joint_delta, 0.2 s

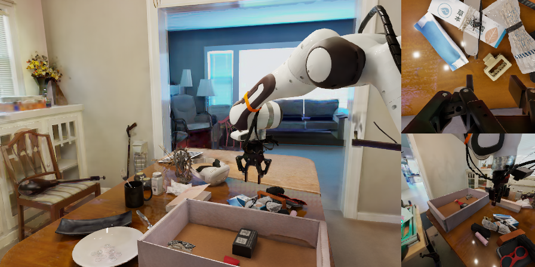R joints -32 30 -11 -96 8 125 -139, 503 -450 149, 0 -1 -100, -100 -3 0, 48. Camera 197 548 539, 47 -86 -19, -88 -48 -1

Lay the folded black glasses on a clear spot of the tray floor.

R473570505588516479478499
